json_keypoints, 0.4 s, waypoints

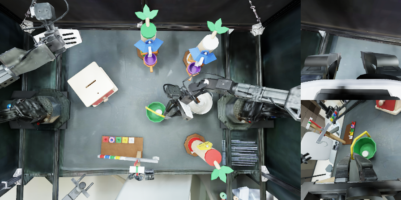R -26 -93 133, -53 68 -50, 79 18 -59, 6. L 296 306 204, 63 12 -77, 18 -98 -1, 34. Camera 2 -3 852, 6 -3 -100, 0 -100 3
{"right": {"points": [38.2, -175.2, 193.5, -35.9, -95.8, 140.8, -15.1, -91.1, 125.3]}, "left": {"points": [221.1, 291.5, 296.4, 301.2, 279.3, 203.9, 291.7, 332.2, 204.3]}}

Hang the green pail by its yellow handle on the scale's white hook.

{"right": {"points": [7.0, -134.5, 201.8, -94.3, -113.2, 140.4, -83.1, -100.8, 129.4]}, "left": {"points": [221.1, 291.3, 296.3, 301.2, 279.2, 203.7, 291.6, 332.4, 204.2]}}
